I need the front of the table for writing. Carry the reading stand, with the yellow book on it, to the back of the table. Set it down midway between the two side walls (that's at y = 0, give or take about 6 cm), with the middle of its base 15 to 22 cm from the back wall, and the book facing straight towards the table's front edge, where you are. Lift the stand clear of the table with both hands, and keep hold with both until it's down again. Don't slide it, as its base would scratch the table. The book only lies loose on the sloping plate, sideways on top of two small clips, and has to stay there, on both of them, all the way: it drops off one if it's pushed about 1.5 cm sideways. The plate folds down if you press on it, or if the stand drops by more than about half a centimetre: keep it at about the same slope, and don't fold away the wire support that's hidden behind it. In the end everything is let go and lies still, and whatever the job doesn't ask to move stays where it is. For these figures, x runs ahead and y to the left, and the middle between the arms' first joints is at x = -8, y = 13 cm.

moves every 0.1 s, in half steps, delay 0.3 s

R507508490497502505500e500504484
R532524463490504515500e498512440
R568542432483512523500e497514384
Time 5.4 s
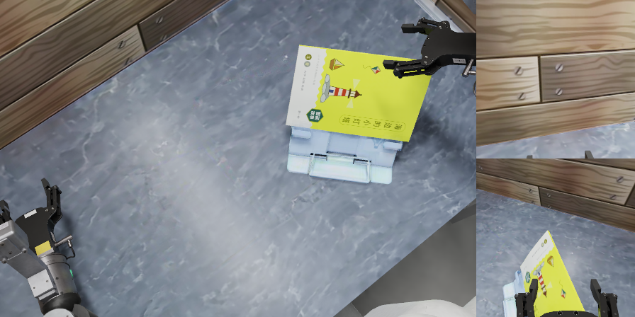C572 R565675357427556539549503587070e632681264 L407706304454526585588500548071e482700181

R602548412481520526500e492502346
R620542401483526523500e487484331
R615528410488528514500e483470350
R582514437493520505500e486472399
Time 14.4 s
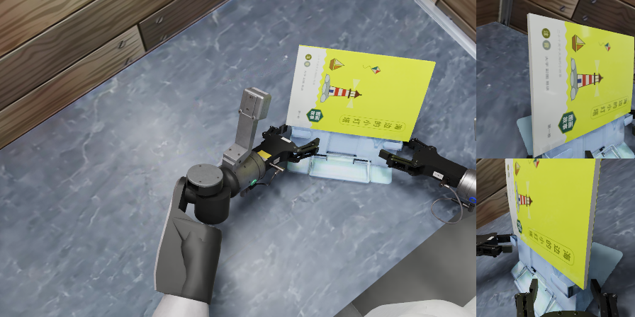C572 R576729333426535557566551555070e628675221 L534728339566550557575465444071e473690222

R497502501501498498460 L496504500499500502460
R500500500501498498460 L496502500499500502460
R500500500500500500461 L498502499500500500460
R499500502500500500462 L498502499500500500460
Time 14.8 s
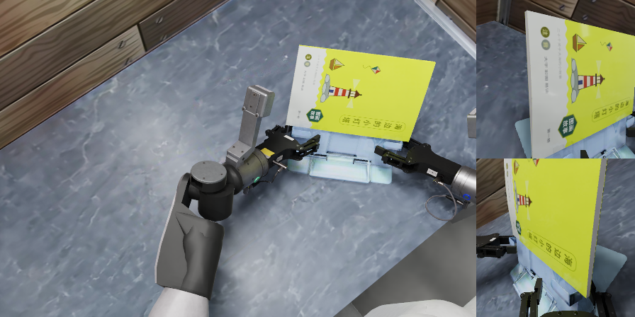C572 R574730334425535557566550556039e628676222 L534728340566550556575465444043e472689223

R499500502500500500462 L498502499500500500460
R500500500500500500462
R500494500 L498496499
R500490500 L498492499
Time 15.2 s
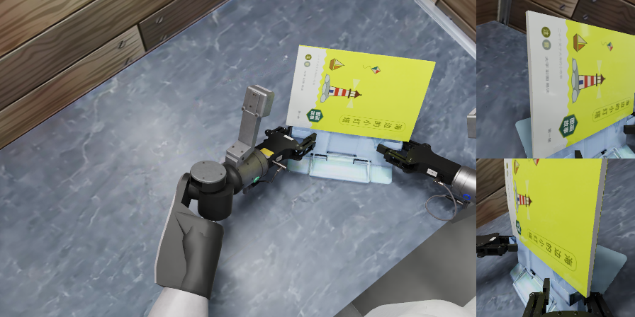C572 R574729334425535557566550556038e628676222 L534728340566550556575465444043e472689223

R501478503 L500478500
R503466504 L501466503
R502460505 L502460505
R503462504 L501462503
R503474504 L501474503e484490505
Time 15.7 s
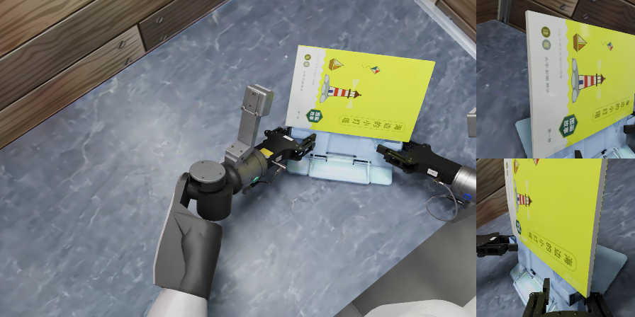C572 R574727334425536556566551556038e628675221 L534726339566550556575464444043e471689223

R503486504 L501486503e485492506
R501494503 L501492503
R501494503 L501494503
R501494503 L501494503
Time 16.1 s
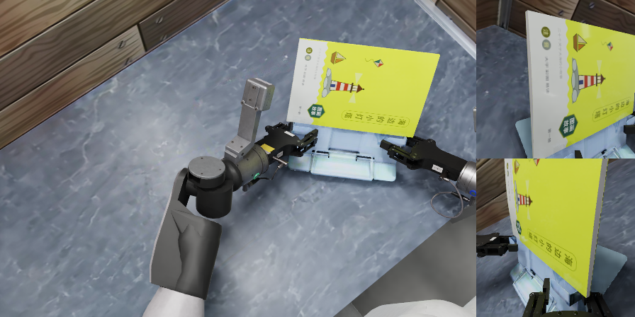C572 R574723334425535556566550556038e629674220 L534722339566550556575464444043e470688224

R501494503 L501494503
R501496503 L501496503
hold
hold
hold
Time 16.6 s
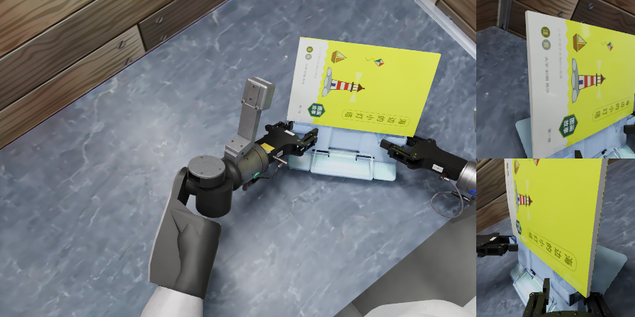C572 R574722334425535556566550556038e629674221 L534721340566550556575464444043e469688224

R490498506500496500490 L488498501500496500490
R481498510500494500490 L478498499500494500490
R474498511500492500490 L471500498500492500490
R472502510500490500490 L470502497500492500490
R471502512501490498490 L470504497497490501490
R469500511501490498490 L468504496497490501490
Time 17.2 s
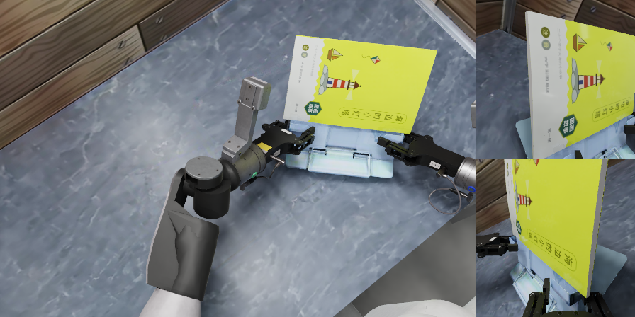C572 R572722335424535555564550558038e630675222 L532720340565550558576465445043e469688223

R477500508500494500490 L476502498500494500490e482496490
R477502508498494499490 L476502498500494500490e480494491
R475502509498492499490 L473502499500494500490
R471502512500490500490 L470502500500492500490
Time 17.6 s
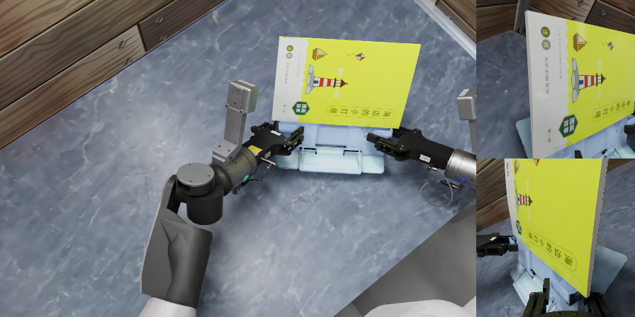C572 R567721337421535551561550561038e631677227 L526720340561550562579465450043e467689220

R471502512500490500490 L470502497498492499490
R469502511500490500490 L470504497498490499490
R469502511501490498490 L470502497500490500490
R477502508501494498490 L479502498500494500490
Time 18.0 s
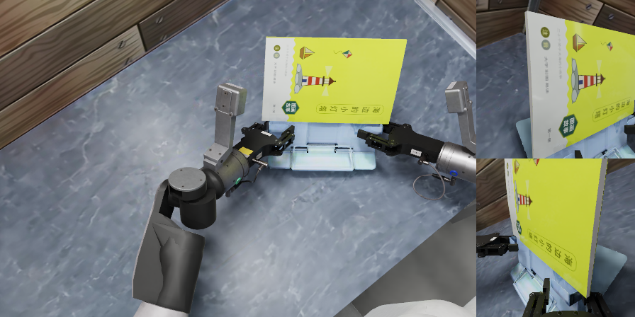C572 R561721340418535546558551564038e631679232 L521720340558550565582465454043e465689218

R477502508500494500490 L479502498498494499490
R476504510498492499490 L476502498498494499490
R471502512498490499490 L474502497500492500490e488498489
R471500512501490498490 L472502496500492500490
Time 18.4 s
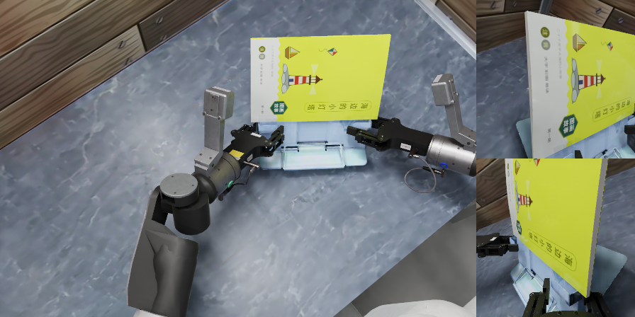C572 R557721341416534543555550567038e631680237 L517720340555550567584465458043e464689216

R471502512501492498490 L471502498500492500490
R471502512501492498490 L471502498500492500490
R477502508500492500490 L479502498498494499490
R479502509500492500490 L480502498498494499490
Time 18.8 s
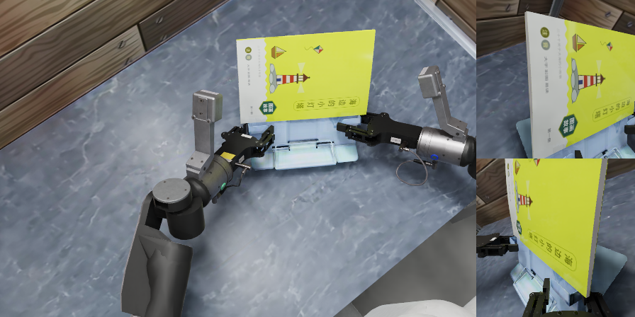C572 R551721344414535538551550570038e631682243 L511720340550550571586465463043e462689213

R475502509501492498490 L477502497498492499490
R472502510501492498490 L474502497500492500490
R471502512498492499490 L474500497500492500490
R471502512498490499490 L473500499500492500490
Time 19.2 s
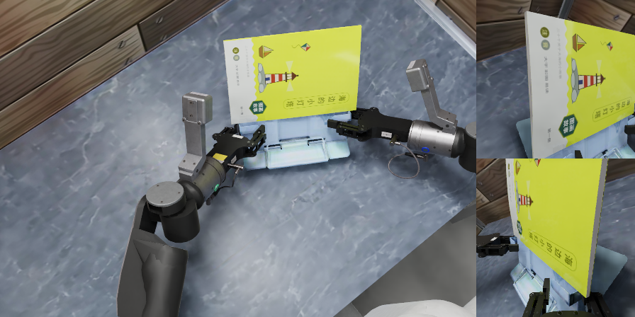C572 R547721345412534534548550572038e631683248 L507720340548550572588465467043e462690212

R471500512501490498490 L473500499500492500490
R477502508501492498490 L480502498
R477502508501492498490 L480502496498494499490
R475502509501492498490 L477502497498492499490
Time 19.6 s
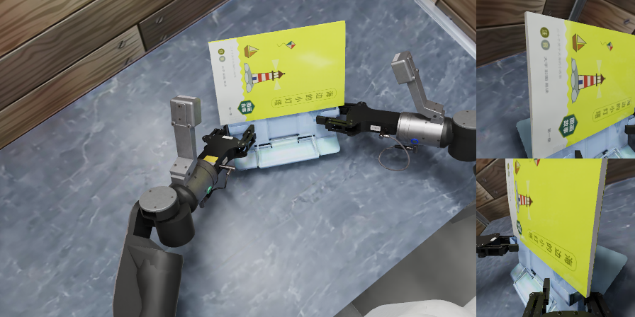C572 R541721348411535529543551575038e629685255 L501720340543550575590466472043e462690210

R471502512501492498490 L476502498501492498490
R471502512500492500490 L476502498501492498490
R471502512500492500490 L476500498498492499490
R471500512501490498490 L476500498498492499490
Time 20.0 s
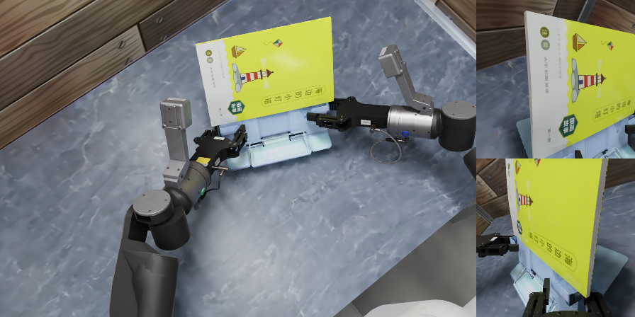C572 R537721349410535525540550577038e628686260 L497720340540550577591465476043e461691208

R476500510501492498490 L480500498501494498490
R477502508499492497490 L480500498501494498490
R475502509498492499490 L479500498500494500490
R471500512501492498490 L476500498500492500490
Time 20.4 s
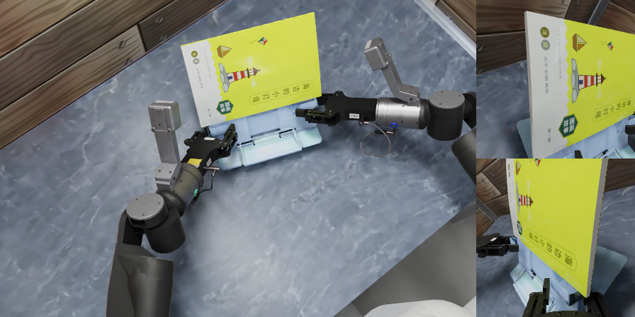C572 R531721351408534520536550579038e626687266 L492720340535550579592465481043e461691207

R471502512501492498490 L476500498500492500490
R471502512501490498490 L478500499498492499490
R473500513501490498490 L478500499499494497490
R476500510501492498490 L482500499501494498490
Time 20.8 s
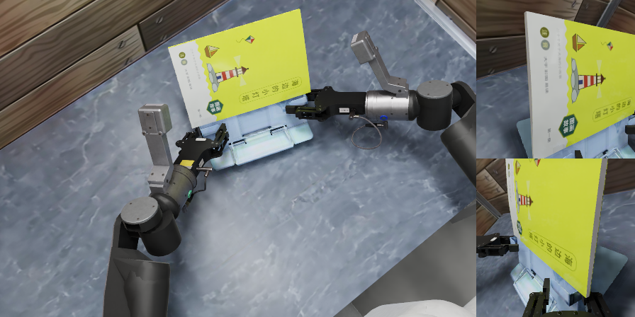C572 R526721353407535516532550580038e623687271 L488721340532550581593466485043e461692206

R477502508501494498490 L483500498501494498490
R475504509498492499490 L480500498500494500490
R471502512500492500490 L478500499500492500490
R473500513501492498490 L479498500501492498490
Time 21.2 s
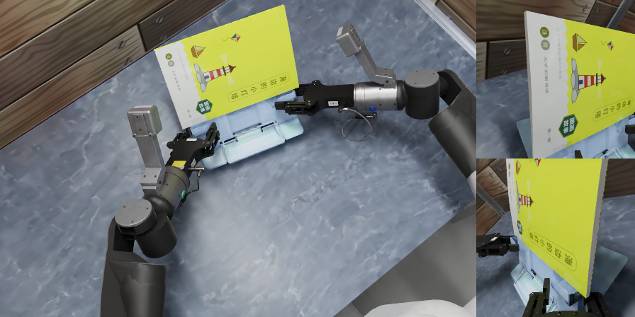C572 R521721355407535511528550582038e619687278 L483721340528550582593465490043e462692205

R471500512501492498490 L479500500501492498490
R471500512501492498490 L479498500501492498490
R475500509501492498490 L482498499501494498490
R475500509501492498490 L482498499501494498490
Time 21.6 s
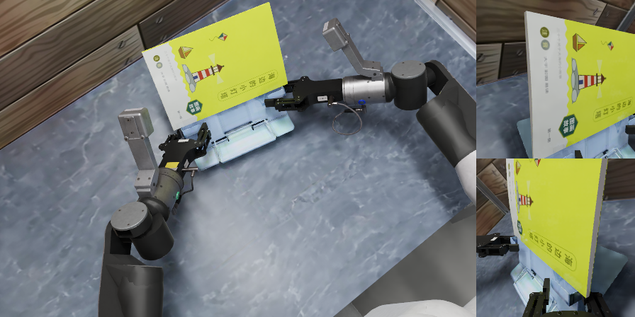C572 R515722357406534506523550583038e615687284 L478721340523550583594466495043e462692204

R474502511500492500490 L480500498498494499490
R471504512500492500490 L479500500498494499490
R471502512499492497490 L479500500501494498490
R471500512501492498490 L479500500501492498490
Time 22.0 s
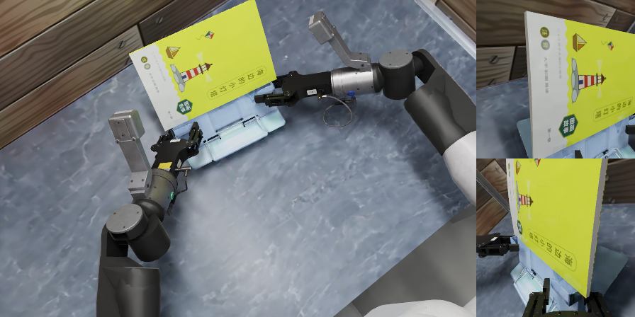C572 R509721359406534501519550584038e610687289 L474721340519550584594465500043e462693203

R471502512501492498490 L480502498501492498490
R482502508 L488500501
R482502508500496500490 L488500501500496500490
R479506509498494499490 L486504501500496500490
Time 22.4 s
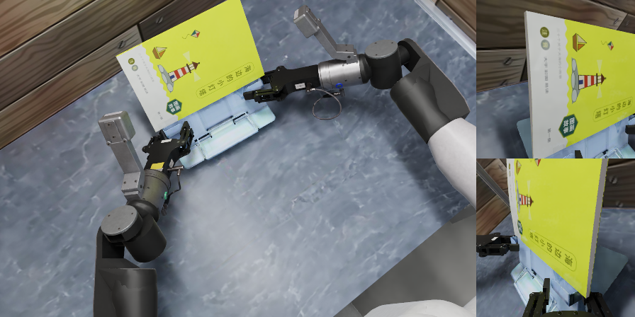C572 R504722361406535496514550585038e604686294 L469721340514550585594465505043e463693203

R476506510499494497490 L484504500501494498490
R476504510501494498490 L486504501501494498490
R479506509 L487504500
R487504507 L493502501498498499490
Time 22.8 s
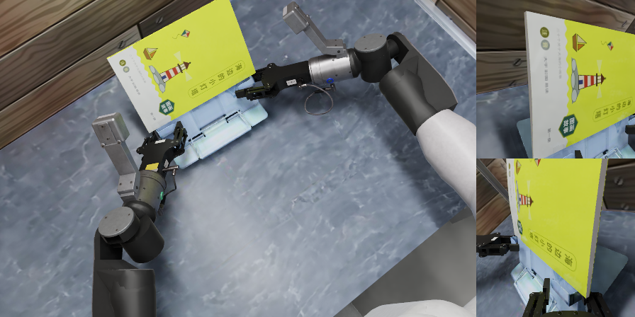C572 R500722362407535492511551586038e599685298 L466721340511550586594466508043e463693203

R490506506501496498490 L496504500498498499490e509504500
R490508506 L496508500501496498490
R488512505 L494510499
R491512504498498499490e489486517 L496510500
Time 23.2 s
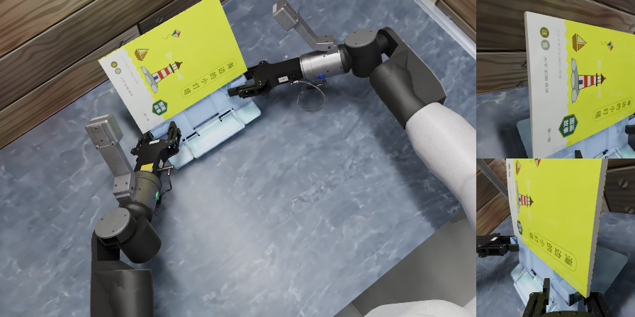C572 R497723364407534490509550586038e595684301 L463722340509550586593466511043e463693203

R494508503e493486517 L497506501
R498508504 L502506501500500500490
R500508504501498498490 L502508501
R501510503 L503510499
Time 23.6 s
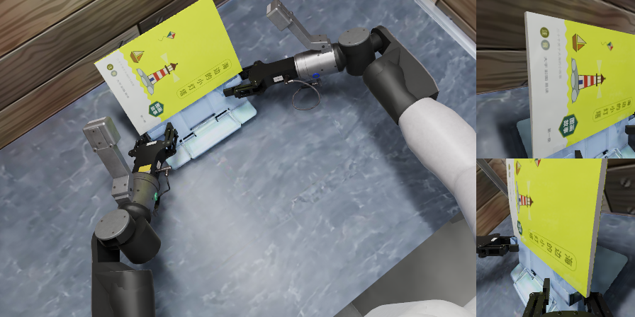C572 R495724364407534489508551586038e593682303 L462724340507550586593465512043e464694203

R499510502 L503510499
R500510500 L503508499
R502510501 L504510500
R502510501 L504510500
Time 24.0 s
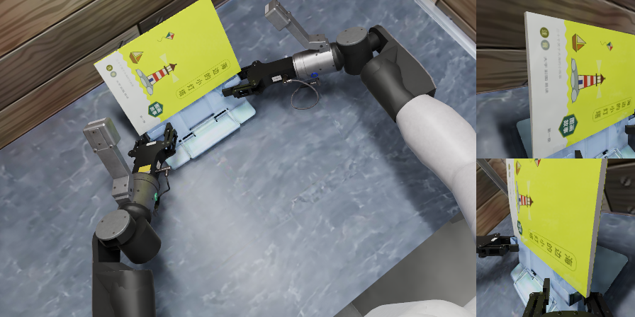C572 R494726364407534488507550586038e592681304 L461725340507550587593466513043e464694203

R502512501 L505510498
R502512501 L504510497
R502510501e501490510 L505510498
R502510501e503490511 L505510498
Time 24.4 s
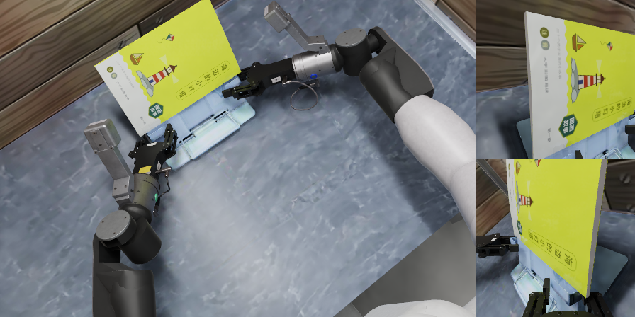C572 R494727364407534488507550586038e591681304 L461726341507550586593466513043e464694203

R504512502 L507510499
R504512500 L507512499
R504510500 L505510498
R503508499 L505508498
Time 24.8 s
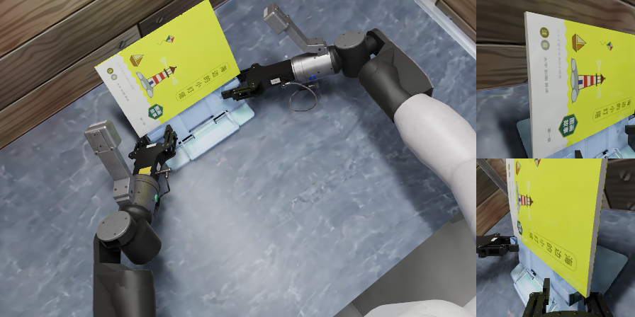C572 R494728364407534488507550586038e591681305 L461727340506550586593466513043e464694203

R503506499 L505506498
R503506499 L505506498
R503506499 L505506498
R503506499 L505506498
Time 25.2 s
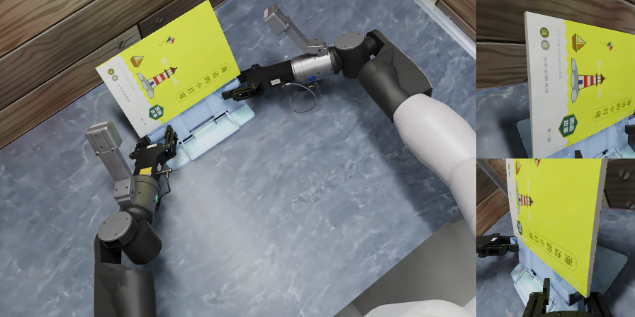C572 R494729365407534488507550586038e591680305 L461728341507550587593466512043e464694203

R503506499 L505504498
R503506499 L505504498
R503506499 L505504498
R503504499 L504504497
R503504499 L504504497
R503504499 L504504497
L504504497
L504504497
L504504497
R501500498501500498508 L503502499498500499508
R501498498
R501498498500500500525 L503502499498498499525
R501498498499500502525 L501500498500498500525
R498494499498498504517 L495494502502498501517
R496492498 L492494502
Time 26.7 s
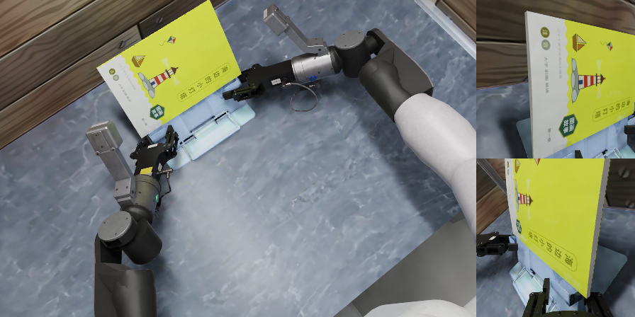C572 R494730365407536488508549587042e591680305 L462729340507550586593465512047e465694203

R494488499 L492496502
R493490496 L493496501
R496496498 L493496501
R509494500 L496492491
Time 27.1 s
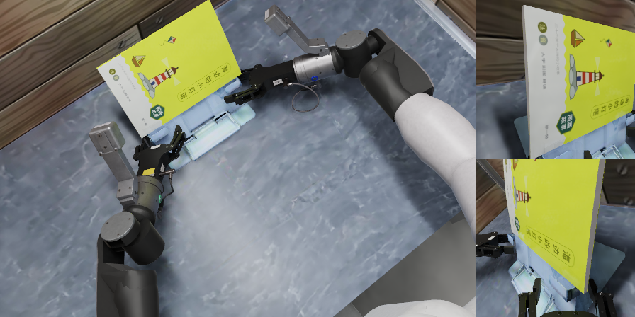C572 R495730365407535488508550586062e591680305 L463729340507550586593465512067e465694203

R523490503 L497486480
R520494504 L501494482
R522494505501502498507 L501498485
R523490503500500500507 L501496485
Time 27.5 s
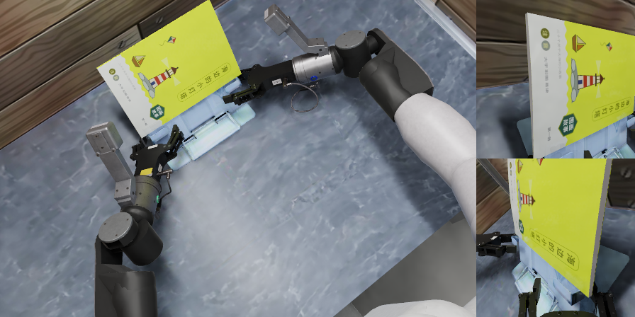C572 R496728364407534487507550586062e592680305 L461727339507550586593466513067e465694202

R533490506500500500505 L501494482
R531490505 L501494482
R531490505 L501494482
R527492505e527484505 L501494485
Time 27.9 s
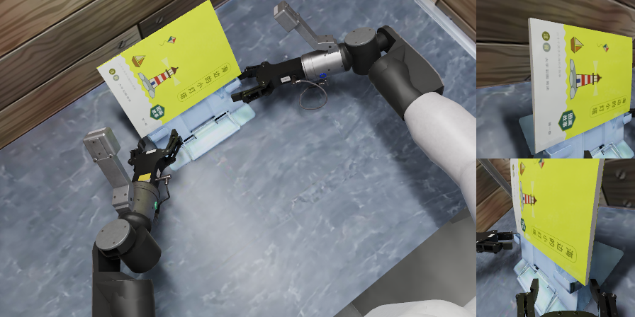C572 R500727365407534487507550586069e596679305 L461725336506550586593466513067e464695198

R533480506e536480506 L502480476
R540472506 L500466466
R537454507 L497448467
R534446505 L500442470
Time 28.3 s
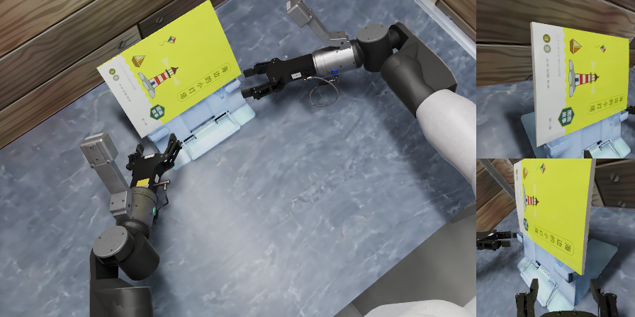C572 R505725366407534487507551586069e600678305 L461724333507550586593466513067e464695196

R520464504 L501460485
R510488503 L501488494
L502504496
L503504499
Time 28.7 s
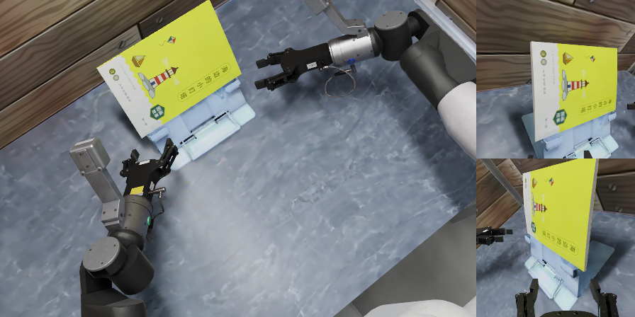C572 R511715367407534488507550586069e607675305 L461713328506550587593466513067e463695192

hold
hold
hold
hold
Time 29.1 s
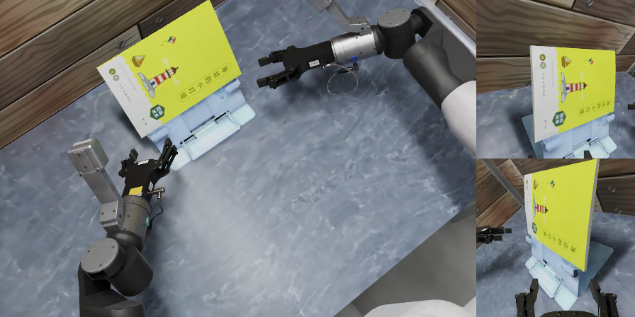C572 R511715367407535487507550586069e608674305 L460713327506550586593466513067e463695191

hold
hold
hold
hold
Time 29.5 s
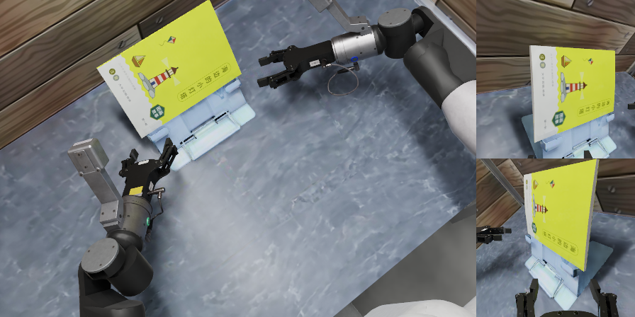C572 R511715367407535487507550586069e608674305 L461713327507550586593465513067e463695191

hold
hold
hold
hold
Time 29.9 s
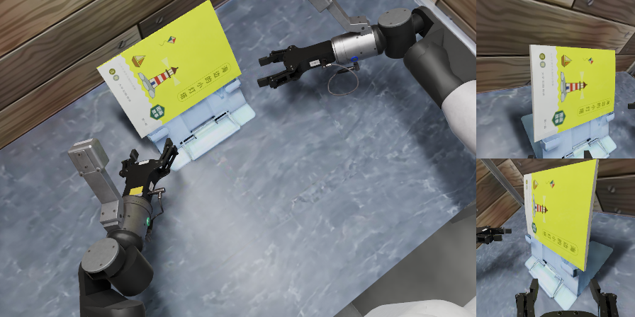C572 R511715367407535487507550586069e608674305 L461713327507550586593465513068e463695191

done
